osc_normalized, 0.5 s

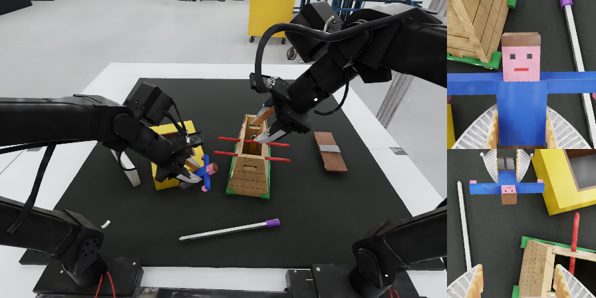R 186 -62 280, 14 60 -79, 98 4 20, 41. L 187 75 148, 13 -65 -75, -99 -11 -8, 25. Camera -208 -4 563, 76 3 -65, 4 -100 0

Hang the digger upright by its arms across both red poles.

[0.002, 0.038, -0.062, -0.006, 0.011, 0.010, 0.07, 0.027, -0.143, 0.109, -0.173, -0.082, -0.084, 1.00]
